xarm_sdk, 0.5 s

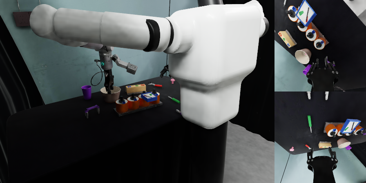R 435 -174 168, 45 17 -88, -10 99 14, 71. L 440 195 150, 23 -14 -96, -72 64 -27, 32. Camera -438 532 525, 80 -46 -39, -50 -87 -1
right.set_servo_cartesian([435.1, -174.4, 167.5, 170.7, 27.2, -178.7])
right.set_gripper_position(833)
left.set_servo_cartesian([439.6, 195.5, 149.7, -164.6, 2.8, -131.2])
left.set_gripper_position(371)

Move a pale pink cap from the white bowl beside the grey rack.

right.set_servo_cartesian([434.9, -174.6, 166.7, 170.4, 27.1, -179.2])
right.set_gripper_position(850)
left.set_servo_cartesian([466.8, 182.2, 140.2, -164.3, -2.2, -109.8])
left.set_gripper_position(365)
